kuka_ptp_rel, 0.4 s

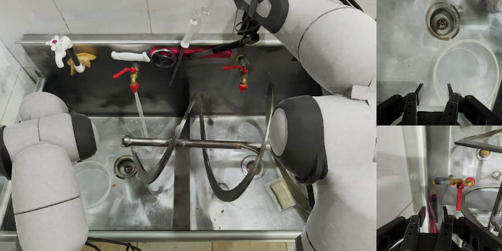R joints -6 31 5 -81 12 122 81, 758 -191 591, 18 21 -96, -98 0 -18, 38. L joints 15 69 13 -87 -18 141 111, 517 486 127, -22 -7 -97, -94 -24 23, 49. Camera 73 3 1250, 47 -1 -88, -1 -100 0

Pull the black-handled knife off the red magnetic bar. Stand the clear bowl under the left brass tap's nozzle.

R: PTP_REL {A1 0.38, A2 1.49, A3 -0.03, A4 -0.41, A5 0.25, A6 2.03, A7 -0.05}
R: GRIP(37.8)
L: PTP_REL {A1 0.79, A2 4.37, A3 -0.77, A4 3.01, A5 0.16, A6 1.74, A7 -0.19}
L: GRIP(50.4)
